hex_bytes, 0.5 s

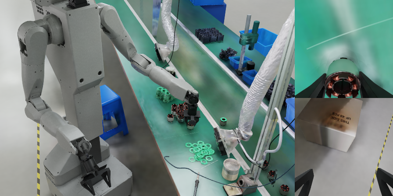R -211 1161 953, 48 59 -65, -71 -18 -68, 89. L 281 1284 1573, 0 100 0, -100 0 8, 44. Base. Camera 1317, 0 56 83, 100 0 0

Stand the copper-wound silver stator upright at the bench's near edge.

80080080080080080002F8148727307B18037F9A40800800800
